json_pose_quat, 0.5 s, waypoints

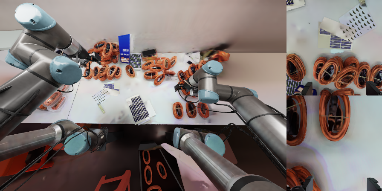R 370 -293 136, 9 7 -99, 3 100 8, 88. L 470 344 325, 30 3 -95, -19 98 -3, 88. Camera 74 5 758, 38 1 -93, 1 -100 -1
{"right": {"position": [0.370, -0.293, 0.136], "rotation": [0.043, 0.019, 0.998, 0.037], "gripper": 0.088}, "left": {"position": [0.470, 0.344, 0.325], "rotation": [0.151, -0.097, 0.984, 0.001], "gripper": 0.088}}

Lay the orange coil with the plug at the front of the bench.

{"right": {"position": [0.578, -0.273, 0.132], "rotation": [0.077, 0.031, 0.994, 0.070]}, "left": {"position": [0.583, 0.223, 0.204], "rotation": [0.031, -0.215, 0.976, 0.002]}}
